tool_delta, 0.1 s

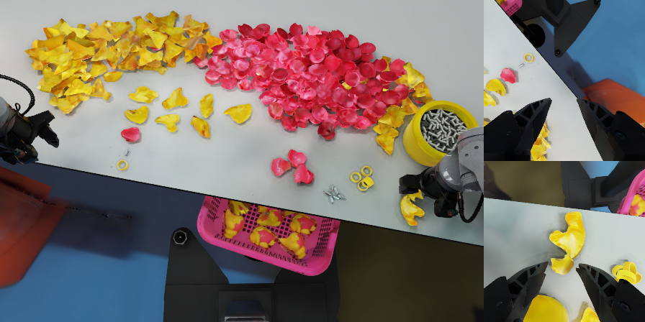R 417 824 196, 0 100 0, -99 0 11, 53. L -452 721 266, 0 100 0, -77 0 -63, 43. Camera 853, -1 95 32, 100 1 0

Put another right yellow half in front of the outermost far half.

R500500513500500500499 L500500500500500500501
